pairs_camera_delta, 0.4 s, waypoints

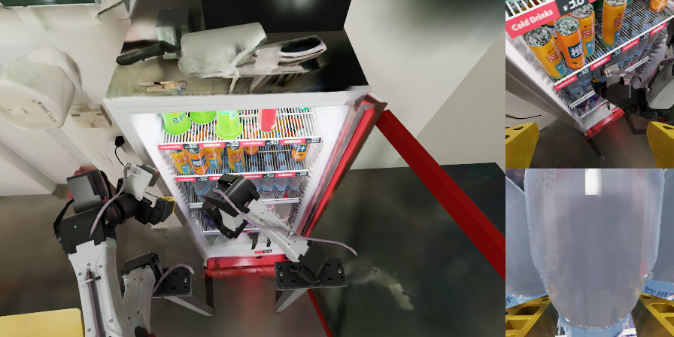R -113 94 1108, -2 -58 81, 100 3 5, 54. L -256 65 706, 37 -23 90, 87 42 -25, 85. Camera 852, 0 -54 -84

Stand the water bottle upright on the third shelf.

R: position x=+5 y=-9 z=+18 rotation rx=+6.9 ry=+3.1 rz=-2.3 grip=-19 | L: rotation rx=+0.1 ry=+0.0 rz=+0.0 grip=+1
